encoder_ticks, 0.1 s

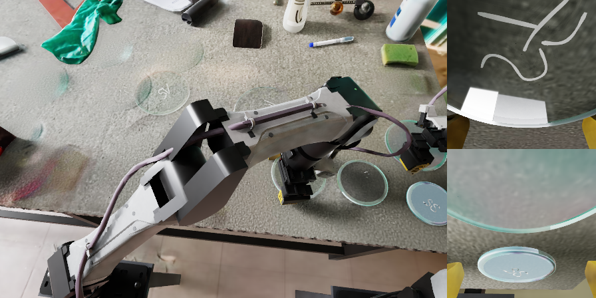R joints -18 118 85 -77 8 -20, 281 -394 37, -36 -1 -93, 6 -100 -1, 93. L joints -57 148 131 -90 -5 18, 248 -69 13, -7 29 -95, -97 -25 0, 86. Camera 30 8 556, 45 9 -89, 11 -99 -4
1840,3396,3017,1177,2134,1819,93,1401,3731,3542,1023,1989,2254,86

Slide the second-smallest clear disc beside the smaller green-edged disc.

1840,3396,3017,1177,2134,1819,94,1400,3742,3556,1015,1992,2253,86
